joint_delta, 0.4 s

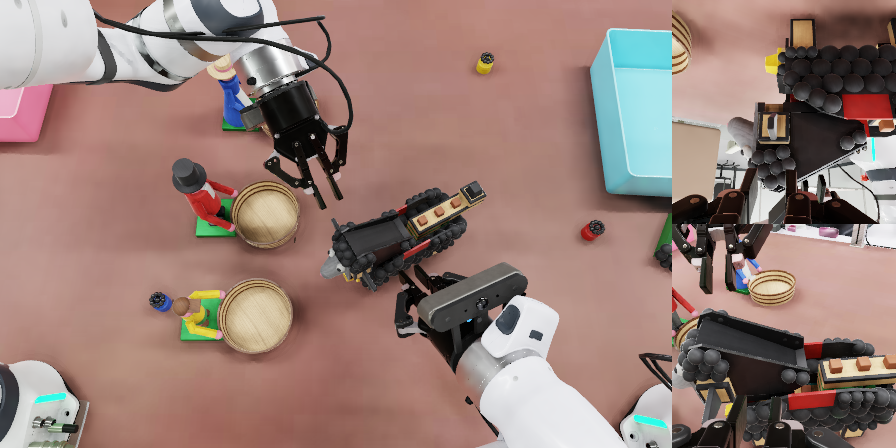R joints -8 -42 110 -150 103 195 -17, 189 -89 195, 70 39 -59, 45 -89 -6, 20. L joints -44 29 7 -103 -55 93 -42, 308 36 208, -74 -43 -52, 50 -87 1, 20. Camera -4 -1 896, 36 3 -93, 3 -100 -2

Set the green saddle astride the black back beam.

R490591390468451444464541 L503500501511507483489499
